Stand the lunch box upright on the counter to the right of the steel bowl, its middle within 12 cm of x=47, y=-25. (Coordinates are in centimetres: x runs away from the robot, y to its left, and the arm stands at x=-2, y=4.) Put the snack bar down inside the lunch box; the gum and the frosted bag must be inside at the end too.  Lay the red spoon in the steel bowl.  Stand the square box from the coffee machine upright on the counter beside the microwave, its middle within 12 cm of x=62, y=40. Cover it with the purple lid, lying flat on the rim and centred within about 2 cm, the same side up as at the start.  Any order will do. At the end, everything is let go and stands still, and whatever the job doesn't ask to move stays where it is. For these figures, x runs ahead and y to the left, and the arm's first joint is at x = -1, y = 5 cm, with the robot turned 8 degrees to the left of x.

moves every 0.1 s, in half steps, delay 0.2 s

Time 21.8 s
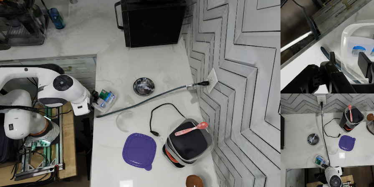C563 R434736346508599514553484583040e316633316

R514530504
R512522504502498496460
R510518504502498494460
R510512502502498494464
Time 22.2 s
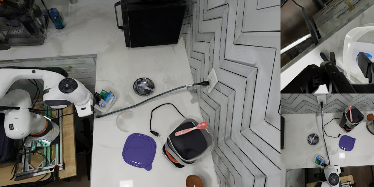C563 R434741347507599514553484584037e320631317

R508510502502500494473
R508506502502500494483
R508506502500500494492
R508486506500500494494
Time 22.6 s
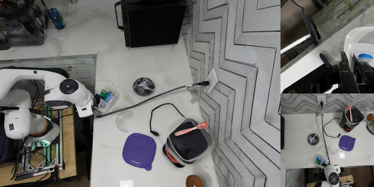C563 R434742347507599514553484583007e321631317

R506468512500500496494
R504438504500508498494
R506410496498518500494
R507394456498540502494
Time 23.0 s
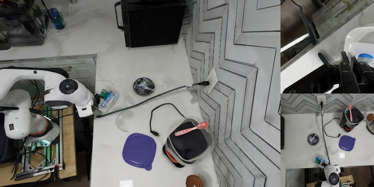C563 R435741348509599515552483583007e320632317

R510388418496558504494
R511402374494572506494
R512416348492580506494
R515436330490586508494
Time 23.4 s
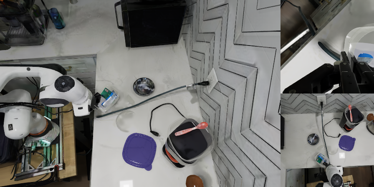C563 R438728340511598515569482570007e315633319

R515450324488588508494
R515466320488588508494
R517478320490590508494
R519494318492590508494
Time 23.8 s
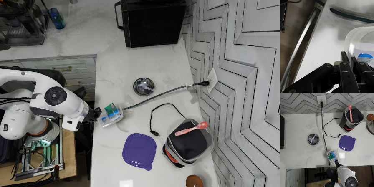C563 R441720316515599508592483536007e314633326

R525504319492590506494
R529522319492590504494
R533536323492588502494
R528556347494582500494
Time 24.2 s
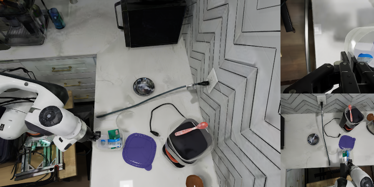C563 R442721292515599501599485493007e322630331

R526568371494576500494
R518566410494558500494
R516556442494542500494
R511530466494526502494
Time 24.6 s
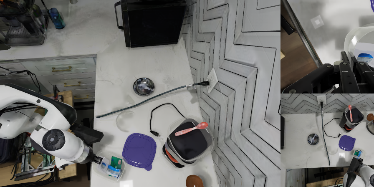C563 R445731273516599496589484457007e335627330

R507510478492516502494
R502496484492510500494
R502488484492508500494
R500488486492506500494
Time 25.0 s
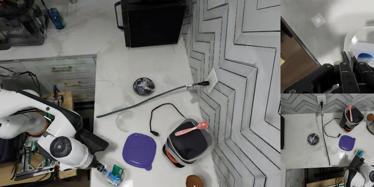C563 R446737270515599495585484450007e341626328

R500488486492506500494
R500490490494504500494
R500490494
R500492498
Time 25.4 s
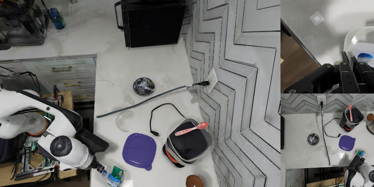C563 R446736269515599492584483448007e341626329

R500494500
R498496500
hold
hold
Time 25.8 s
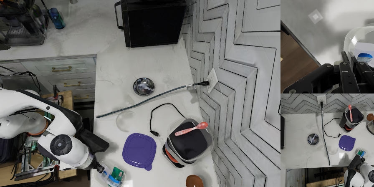C563 R447735268515598491583482448007e341626329

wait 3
R498516502
R498530502
R498538502
R500540500
R504536498500500500528
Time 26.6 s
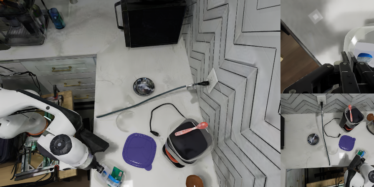C563 R446736269515598491584483448007e341626329

R504532498500500500528
R506524496500500500526
R504520498500500500517
R500496500500500500508
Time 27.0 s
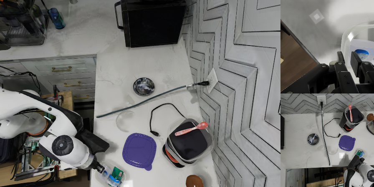C563 R446739269514599491584483448026e342626329

R498472502
R500432508498496498500
R502396512498494498500
R529366523494484498500
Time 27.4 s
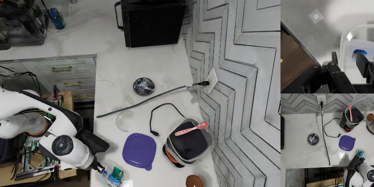C563 R447737268515598490584482448035e340626329

R555350530492476498500
R587356536488464498500
R609368539486454498500
R627386540484450500500
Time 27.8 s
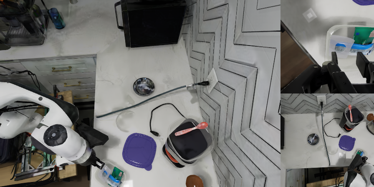C563 R453715271520597486587476456035e336627332

R637398536482448502500
R651408534480448503506
R659416530480448505506
R667422531478448505508
